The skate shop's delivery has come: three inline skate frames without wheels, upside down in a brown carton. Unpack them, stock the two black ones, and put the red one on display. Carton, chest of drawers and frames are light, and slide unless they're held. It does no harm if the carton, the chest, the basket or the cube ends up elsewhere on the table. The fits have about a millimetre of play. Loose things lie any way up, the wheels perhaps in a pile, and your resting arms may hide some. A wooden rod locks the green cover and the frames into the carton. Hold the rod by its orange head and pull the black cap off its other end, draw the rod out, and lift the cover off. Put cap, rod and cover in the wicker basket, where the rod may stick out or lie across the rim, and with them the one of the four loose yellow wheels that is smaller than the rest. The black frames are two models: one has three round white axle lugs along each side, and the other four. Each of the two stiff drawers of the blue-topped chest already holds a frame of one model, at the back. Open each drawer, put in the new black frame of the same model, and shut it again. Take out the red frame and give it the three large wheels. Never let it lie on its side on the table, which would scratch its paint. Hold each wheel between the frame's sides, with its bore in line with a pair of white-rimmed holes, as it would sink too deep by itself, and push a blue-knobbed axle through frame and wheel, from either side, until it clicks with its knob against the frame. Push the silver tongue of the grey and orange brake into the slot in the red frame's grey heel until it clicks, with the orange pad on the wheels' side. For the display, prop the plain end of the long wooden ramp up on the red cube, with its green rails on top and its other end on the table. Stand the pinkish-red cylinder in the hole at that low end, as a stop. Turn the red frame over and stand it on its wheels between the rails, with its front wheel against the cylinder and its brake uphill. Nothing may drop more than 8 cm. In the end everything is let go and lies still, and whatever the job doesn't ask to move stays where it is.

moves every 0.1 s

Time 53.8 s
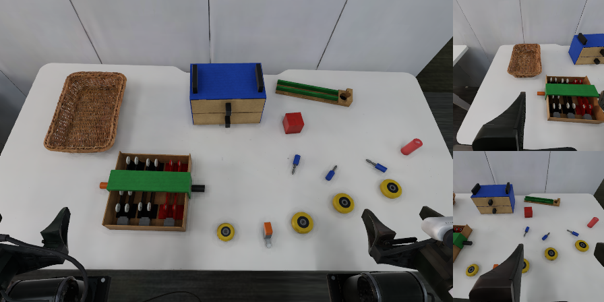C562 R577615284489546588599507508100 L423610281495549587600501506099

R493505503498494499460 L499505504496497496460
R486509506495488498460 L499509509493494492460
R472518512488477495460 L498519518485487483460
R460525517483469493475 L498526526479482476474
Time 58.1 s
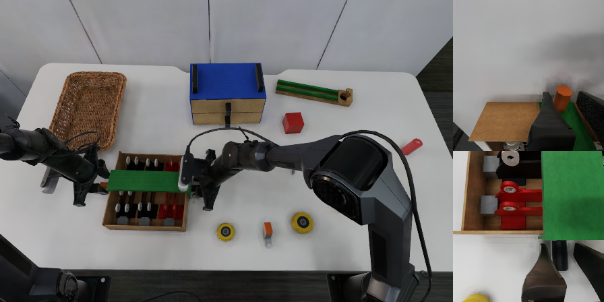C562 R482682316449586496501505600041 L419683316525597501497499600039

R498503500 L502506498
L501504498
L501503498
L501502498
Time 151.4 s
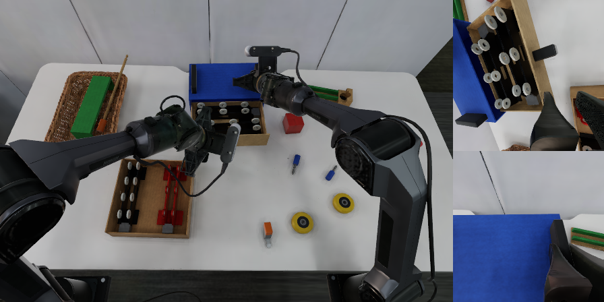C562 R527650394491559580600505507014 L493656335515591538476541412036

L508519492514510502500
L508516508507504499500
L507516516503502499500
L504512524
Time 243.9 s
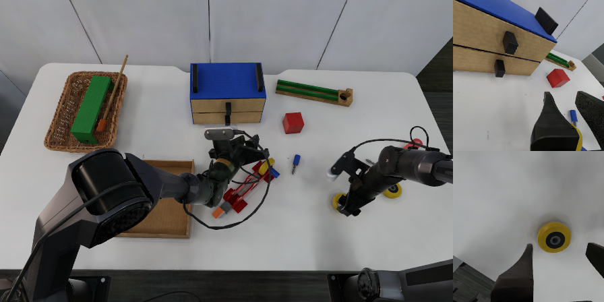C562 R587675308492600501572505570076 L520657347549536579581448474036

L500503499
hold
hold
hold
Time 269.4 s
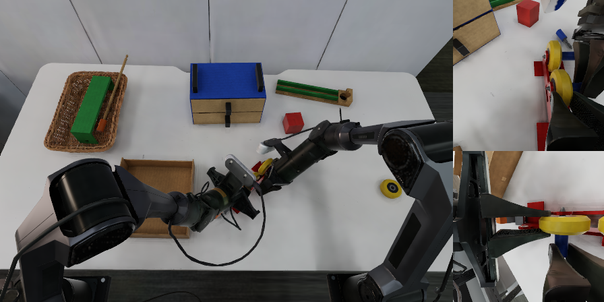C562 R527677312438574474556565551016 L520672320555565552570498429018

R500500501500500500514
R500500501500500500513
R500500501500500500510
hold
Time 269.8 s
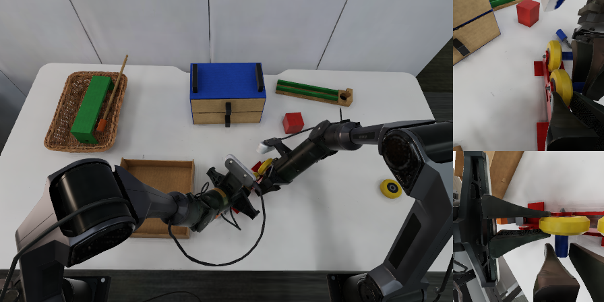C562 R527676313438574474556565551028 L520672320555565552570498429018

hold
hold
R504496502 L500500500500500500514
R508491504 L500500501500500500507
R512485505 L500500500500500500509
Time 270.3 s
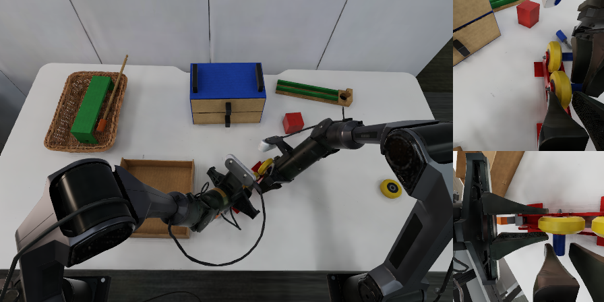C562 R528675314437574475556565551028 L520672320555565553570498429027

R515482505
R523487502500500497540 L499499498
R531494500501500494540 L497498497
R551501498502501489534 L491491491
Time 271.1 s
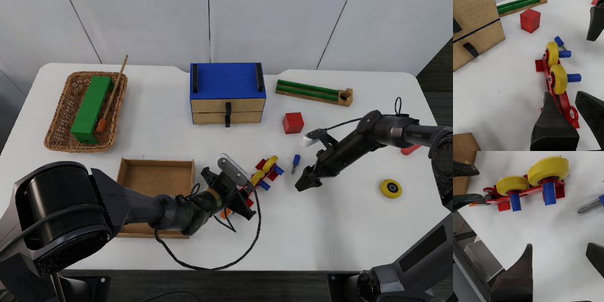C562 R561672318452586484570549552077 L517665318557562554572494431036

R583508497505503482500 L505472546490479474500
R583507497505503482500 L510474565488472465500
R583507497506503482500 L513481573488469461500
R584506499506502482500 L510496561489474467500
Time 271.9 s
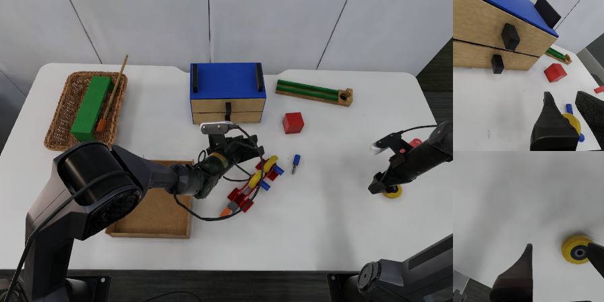C562 R615674319486599501587512549077 L519658348557540572577443472036

R551505501503501489500 L500503503
R528504500502500494500 L500504502
R513504501501499497500 L500504502
R506504501 L500503501
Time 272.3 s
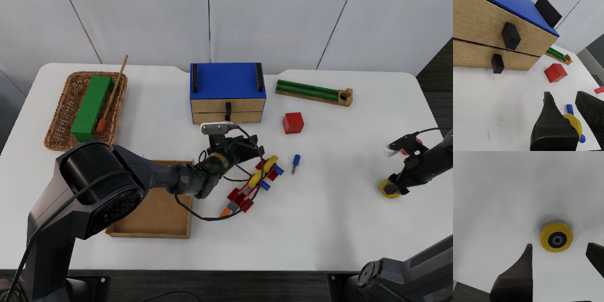C562 R624674319492600503588506548077 L519659348556540572577443472036

R504503501
R503503501
R503503500
R503503500
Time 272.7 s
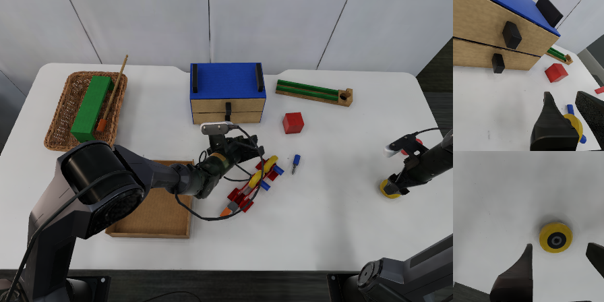C562 R624675319492600503587505548077 L519659348556540572577442472036

R502502500
hold
hold
hold
R501505500
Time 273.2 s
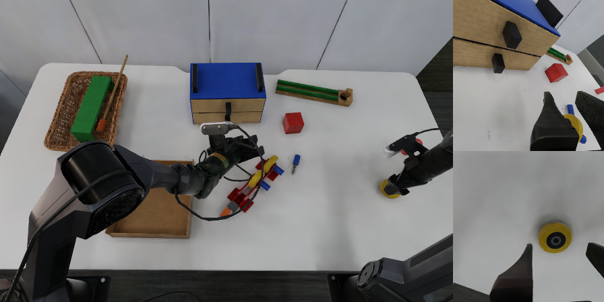C562 R625676319492600503587505549077 L519659348556540572577442472036

R502511501
R502515500
R501516500
R500514499
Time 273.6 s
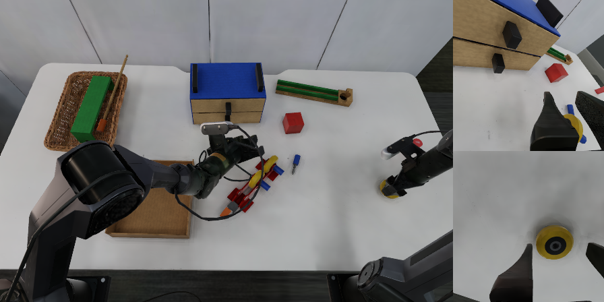C562 R626680320493600504587504549077 L519659348556540572577442472036

R499512498
R498511497
R497509496
R497509496
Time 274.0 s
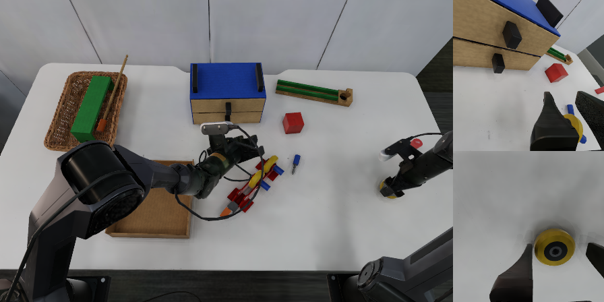C562 R626683321493600504587504549077 L519659348556540572577442472036

R497510496
R496509496
R496507495
R496505495
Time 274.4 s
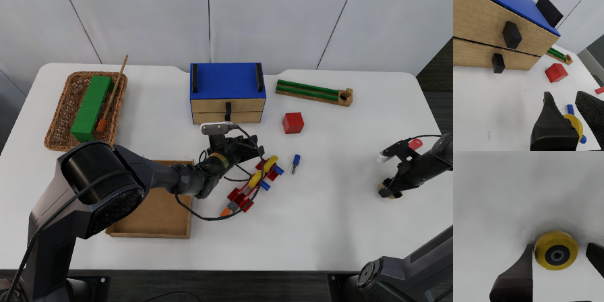C562 R626685321493600504587504549077 L519659348556540572577442472036

R496503495
R496503496
R496502496499500501460
R496502496499500501460
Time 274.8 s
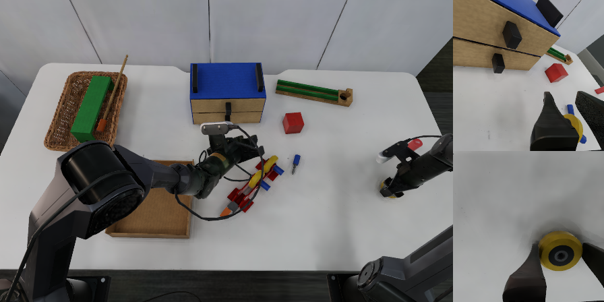C562 R626685321493600504587504549060 L519659348556540572577442472036

R497502497499500500460
R498501497499500500460
R498501497499501500460
R498501497499500500460
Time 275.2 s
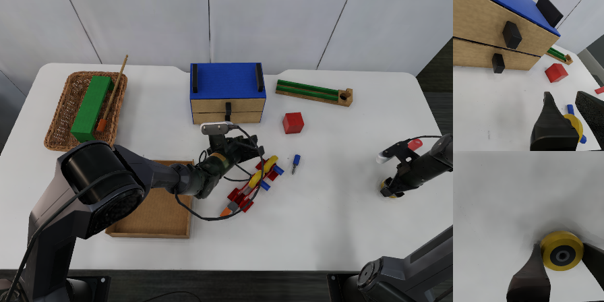C562 R626685320494600504587504549058 L519659348556540572577442472036

R498501498
R498501498
R498501498
R499501499
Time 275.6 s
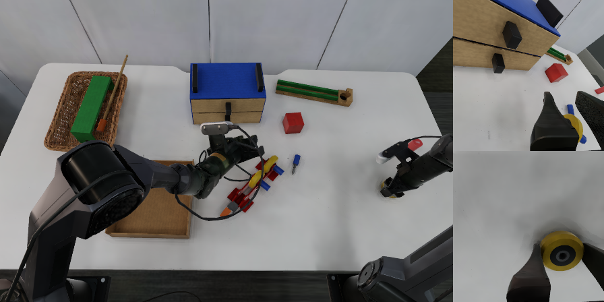C562 R626685320494600504587503549058 L519659348556540572577442472036

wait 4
R499495499
R499489499
R499482499
R500474501
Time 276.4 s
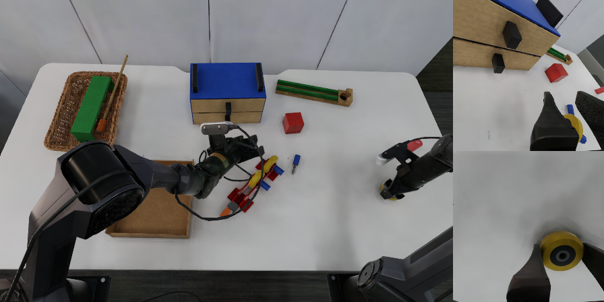C562 R625683318492600501587506549058 L519659348556540572577442472036

R492475509501504502490
R483479515501508505490
R461482526499517511490
R443481534498523516490
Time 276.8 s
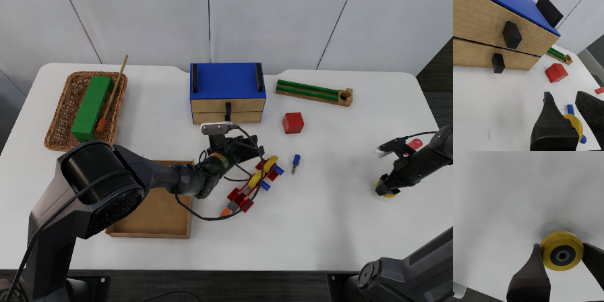C562 R616679320485599498591515540058 L519659348556540572577442472036

R430481539497528520490
R425483539495530522490
R423484539495530523490
R422483539495530523490
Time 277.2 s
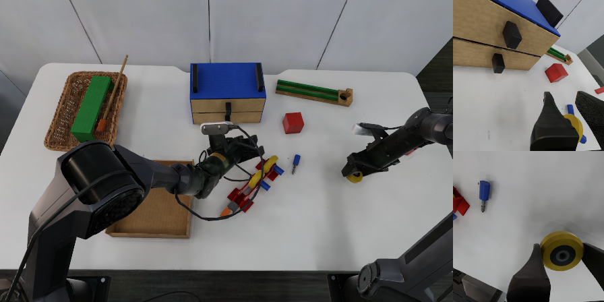C562 R591676329462593497592538507058 L519659348556540572577442472036

R422482540495530523490
R422481541495530524490
R422481541495531524490
R422480542495531524490
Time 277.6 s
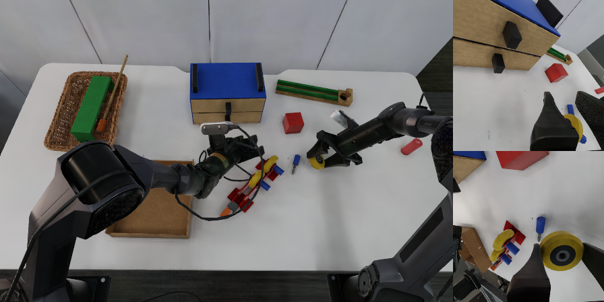C562 R565673338441581504577558474058 L519659348556540572577442472036

R422480543495530524490
R422481542495530524490
R424481541495530524490
R425481541495530523490
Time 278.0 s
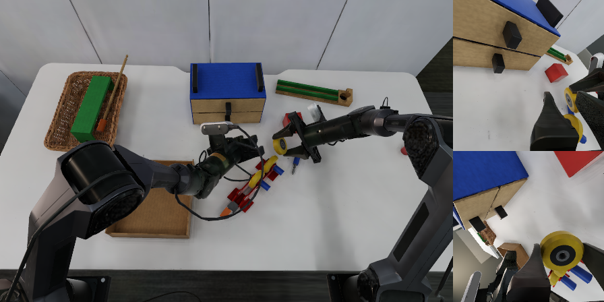C562 R539670348427566519549569447058 L519659348556540572577442472036

R440482535496525519490
R455484529497520515490
R476486521500513509490
R491489516501508505490
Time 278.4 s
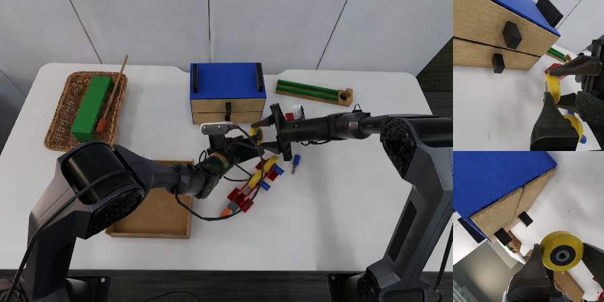C562 R524668354423557530528571435058 L519659348556540572577442472036

R497490511502504503490
R499490510503502502490
R499490509503502502490
R499490509503502502490
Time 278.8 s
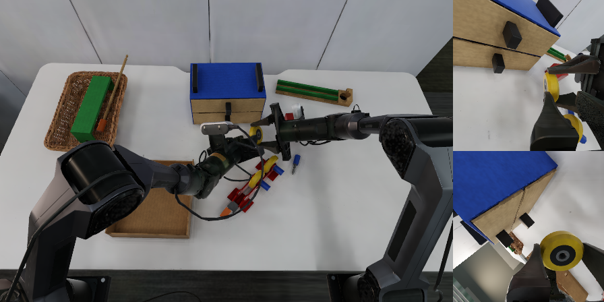C562 R524668354424556531526571434058 L519659348556540572577442472036

R499490508503501501490
R499492507503501501490
R499493505
R499494503
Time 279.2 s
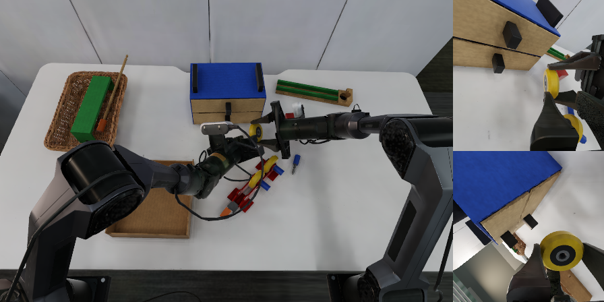C562 R524667356423555533524572435058 L519659348556540572577442472036

R499496502
R500497501
hold
hold
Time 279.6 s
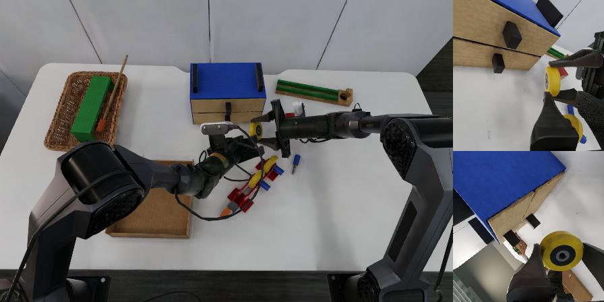C562 R524666356423555533524573436058 L519659348556540572577442472036

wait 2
L502502504
L504503507
L506505509
L505507510499500501500
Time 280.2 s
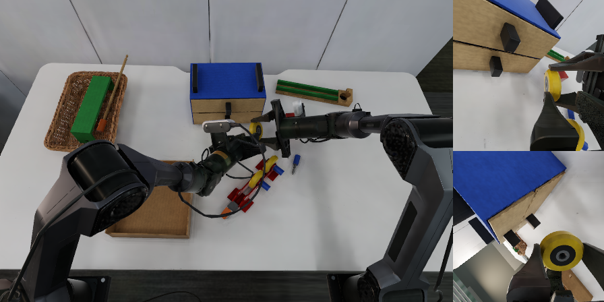C562 R524666356423555533524573436058 L521660351556539573576442472036

L505508508
L505508506
L504508505
L504507505
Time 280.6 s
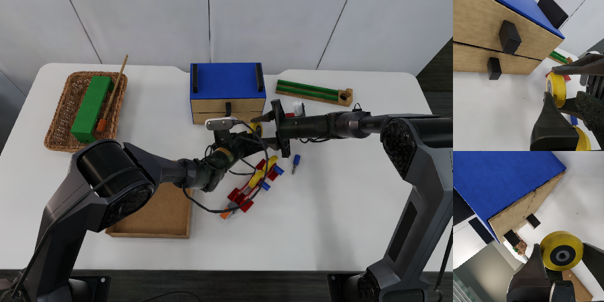C562 R524666356423555533524573436058 L522661354556539573577442473036

L505507505
L504506503
L503505501
L501504500
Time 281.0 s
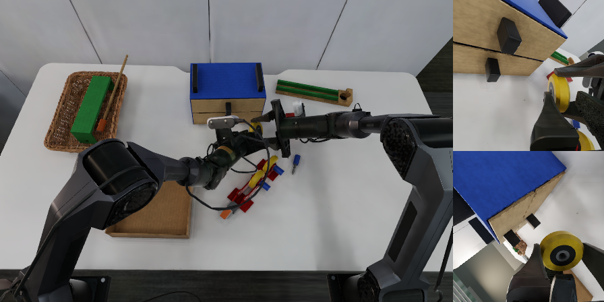C562 R524666356423555533524573436058 L523662355556539573577441473036

L501503499
L500503499
L500503499499501502464
L500502499499501502464
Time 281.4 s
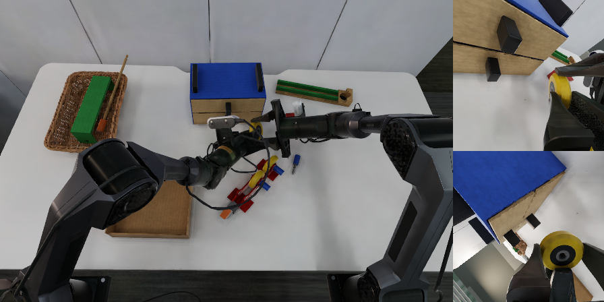C562 R524666356423555534524573436058 L523663355556540573577442473019

L500501499499500501480
L501501499500500501484
L500501499500500501484
L500501500500500501484
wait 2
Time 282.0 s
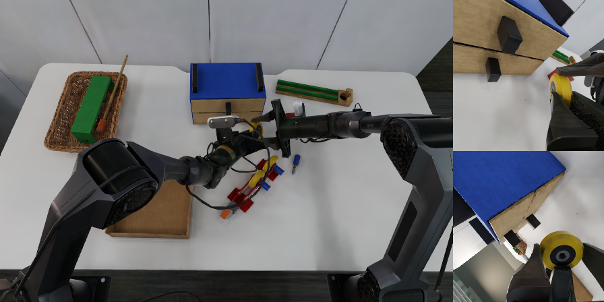C562 R524666356423555534524573436058 L523663355555541573577442473018

hold
hold
R499501500500499500514
R499500500500499500514
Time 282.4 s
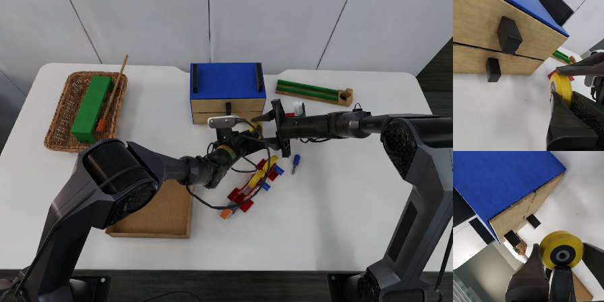C562 R524666356423555534524573436065 L523663355555541572578443473018

R499500500500499500512
L500497501
L500496501500499497490
L500496501500499497490
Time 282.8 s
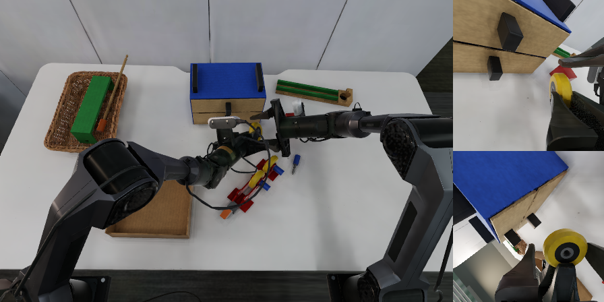C562 R524666356423555533525573436071 L523664355555543572579444473018

L500496501
R505498498 L500496501
R510496496 L500497500
R517491494
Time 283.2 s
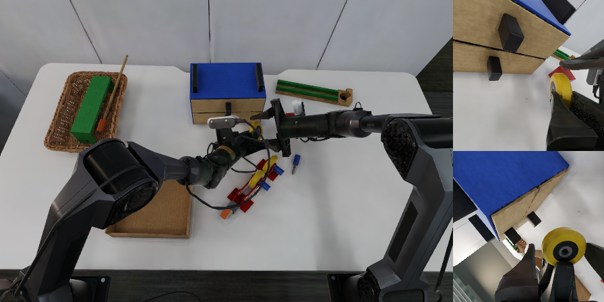C562 R524665356423554532525573437071 L523664355555542572578443474018

R523487492
R523492491498500496493 L496496488501504505490
R520498491497498493493 L492492477501508510490
R523508488495493483500 L485485455502516520490
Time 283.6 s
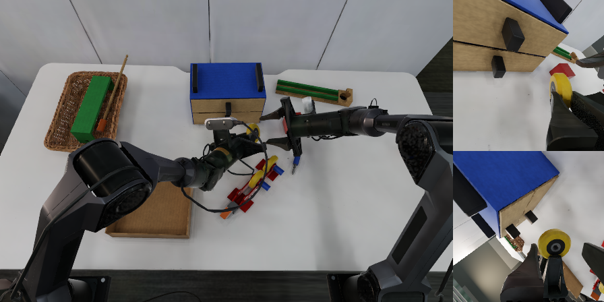C562 R531662353424558530530571437065 L520662351555545570580447471018

R529514487494489475500 L482480436503522527490
R536517488494485467500 L480480426504526531490
R540518488494484464500 L479482425504526532490
R540518488494483463500 L478497431503524531490
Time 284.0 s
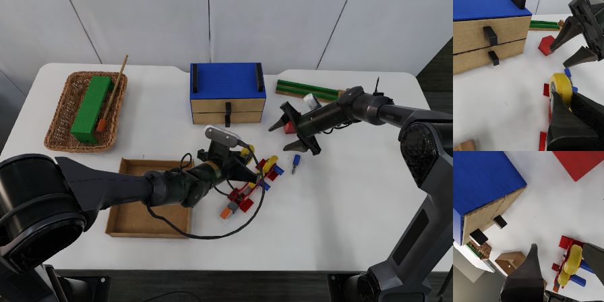C562 R542667349445583513563551442065 L515653329556560557581475447018

R538518486494482463500 L478511434501523529490
R538517485493482464500 L482521446500519524490
R537518485493483465500 L485524456500515519490
R531516488494487472500 L492516473499509511490
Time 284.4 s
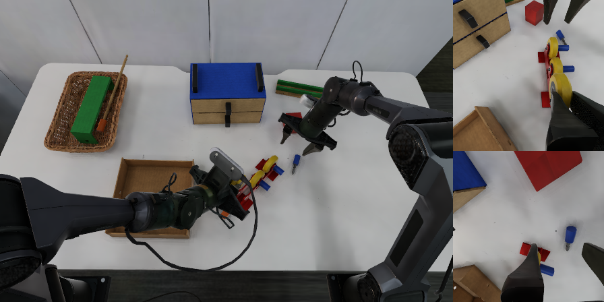C562 R554672344480598499588518457065 L510658312549573548573496432018

R524513491495490479500 L497508485499505505490
R514508495497495488500 L501502493499503502490
R507505499499498494500 L502501494
R502503500 L502501495
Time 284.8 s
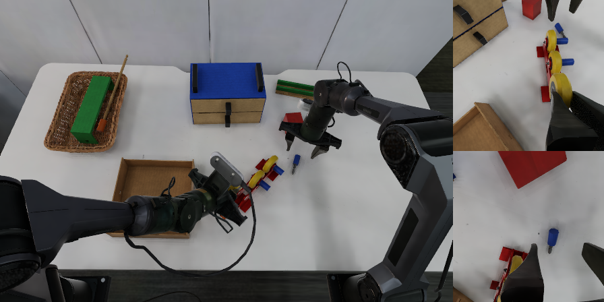C562 R559674343494600495593504463065 L509659311548574547571498430018

R500503501 L502501495
R500503501 L502501495
R500503501 L501500497
R500502501 L501500498
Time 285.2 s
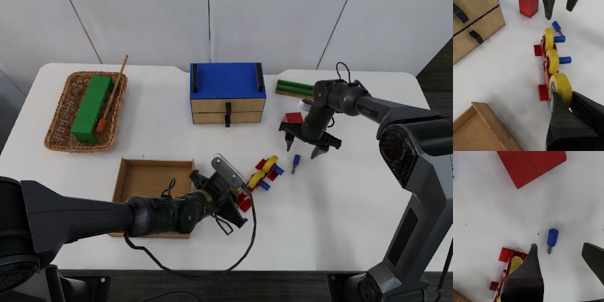C562 R559674342494600495593503463065 L510660309548575545570497429018

hold
hold
hold
R500503501501500500468 L503500500500498500490
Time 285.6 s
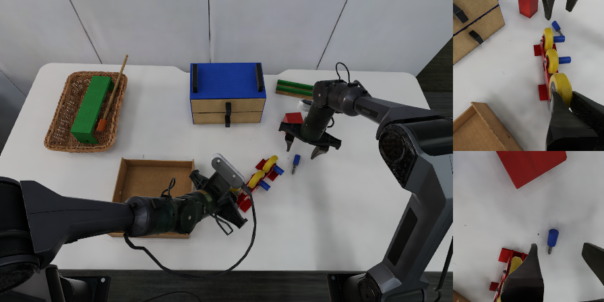C562 R559674342494600495593503463058 L510660309548575545570497429018

R500505500501500500468 L506500501
R500511499500500500482 L511499502500496499490
R500517497 L514500504500494499490
R500522494 L512504504500495500490
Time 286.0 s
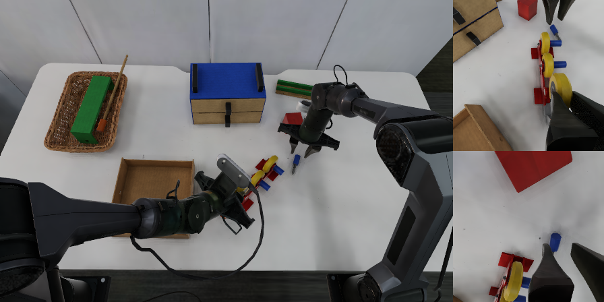C562 R559678343494600496593504463033 L513659309548575546573496431018

R500524494 L507506504500496501490
R500520495 L503511504
R500516495 L501515503
R500510496 L500518503
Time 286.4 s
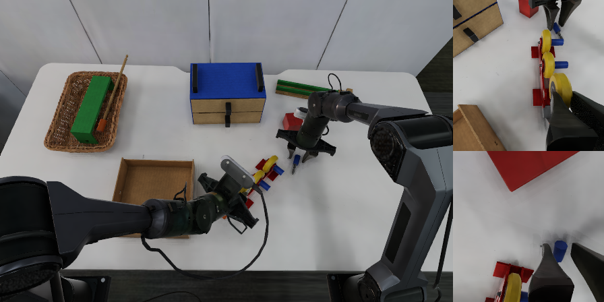C562 R559683342494600495593503462033 L515662310546575547574496433018

R500506496 L500518503
R500503496 L499514502
R501502496 L498516500
R501502496 L497516500
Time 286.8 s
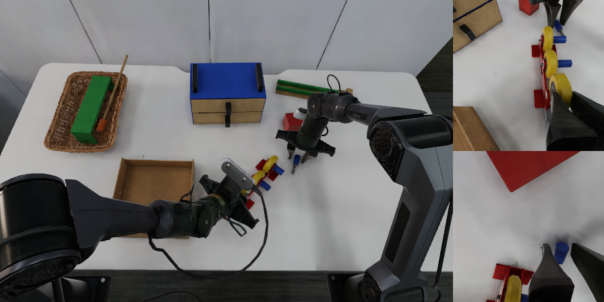C562 R559684342494600496593503462033 L515665310547575547574496433018

R501502496 L498515501
R500502496 L498514501
R500501498 L497512501
R500500499500500500467 L497512501
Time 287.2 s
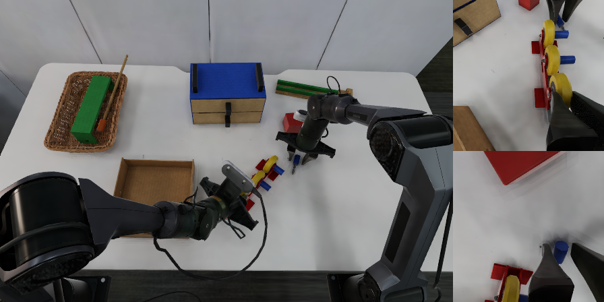C562 R559685341495600495593503462026 L515668310546575547574496433018

R500500500500500500467 L497512501
R500500500500500500483 L498511502
R500499500500500500486 L498508502
R500500500500500500486 L498506502
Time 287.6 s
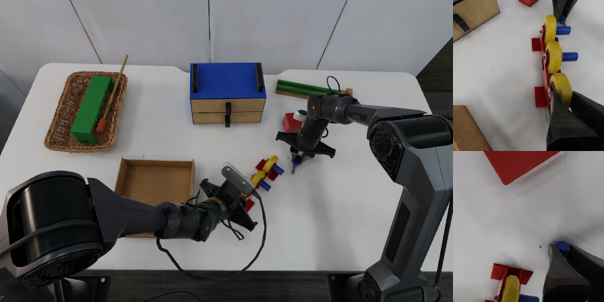C562 R559685341495600495593503462016 L515670310546575547574496433018

R500500500500501500486 L498504502
L498504502
L498504502
L498504502
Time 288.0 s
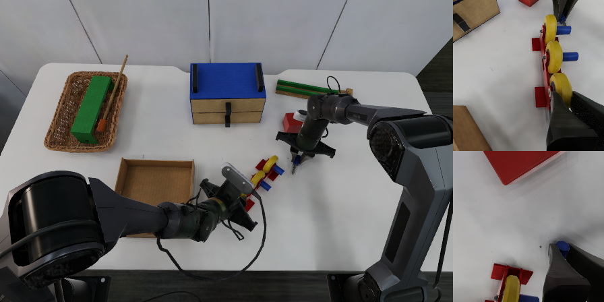C562 R559685341495600495593503462016 L515671310546575547574496433018

L498503501
L498502501
L498501500
hold
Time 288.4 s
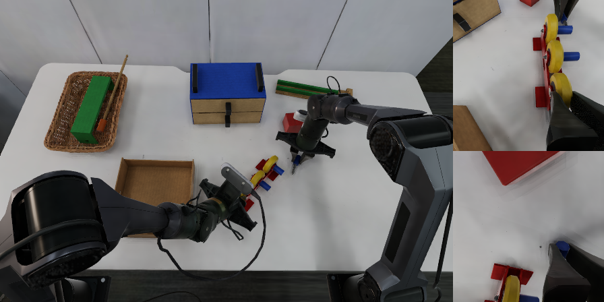C562 R559685341495600495592503462016 L515671310546575548575497434018

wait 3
R500494500
R500489500
R500481500
R500474500
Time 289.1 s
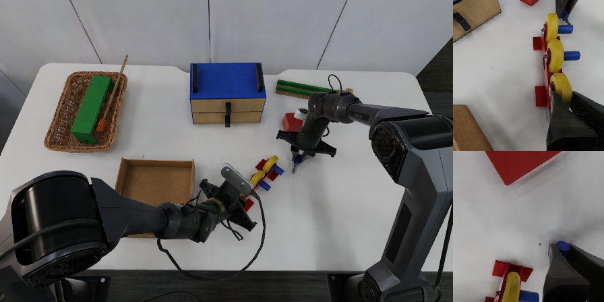C562 R559682341495600495592503462016 L515671310546575547575497434018

R498477493498505501490
R496481486496511501490
R491483468490525501490
R488484450483537501490
